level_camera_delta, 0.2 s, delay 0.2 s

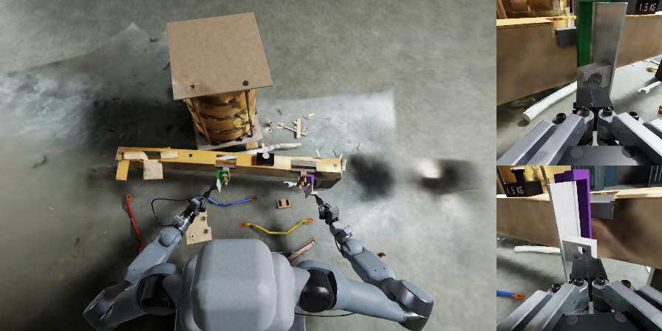R 352 1261 324, -43 18 88, 90 3 44, 0. L -173 1262 354, 56 17 81, 82 -2 -57, 0. Camera 1546, 1 93 36, 100 -1 0

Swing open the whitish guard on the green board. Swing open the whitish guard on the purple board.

R523498537502479499500 L484499539502517502500
